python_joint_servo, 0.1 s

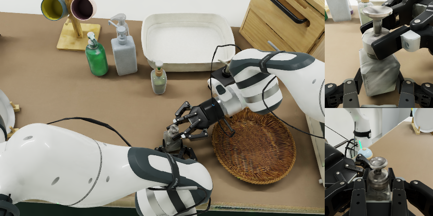R joints -14 15 28 -131 65 101 -142, 368 -46 93, -45 84 -29, 88 47 -2, 35. L joints -37 16 -38 -136 95 112 -145, 361 -48 29, 91 5 -41, 6 -100 0, 54. Camera -3 1 851, 52 -1 -86, 4 -100 4
right.servo_j([-0.252, 0.266, 0.492, -2.282, 1.137, 1.755, -2.475])
right.gripper.move(0.035)
left.servo_j([-0.643, 0.280, -0.657, -2.367, 1.661, 1.947, -2.522])
left.gripper.move(0.054)

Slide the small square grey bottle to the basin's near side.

right.servo_j([-0.248, 0.293, 0.494, -2.277, 1.130, 1.774, -2.489])
right.gripper.move(0.000)
left.gripper.move(0.014)
